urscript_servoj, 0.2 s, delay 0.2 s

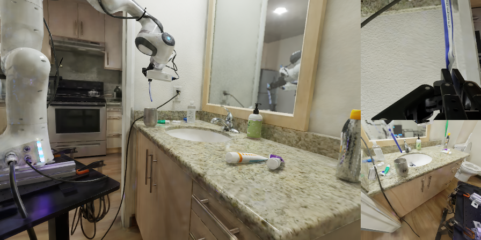R joints -5 1 -11 -122 71 116 -111, 612 27 287, 43 76 -49, -84 54 9, 8. Camera -214 -825 214, 80 59 -14, 60 -80 5
servoj([-0.0871, 0.0143, -0.1869, -2.1369, 1.2470, 2.0251, -1.9410])
rq_move(232)

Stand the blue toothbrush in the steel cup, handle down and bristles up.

servoj([-0.0987, 0.1760, -0.1884, -2.1678, 1.4279, 2.0024, -2.1547])
rq_move(255)
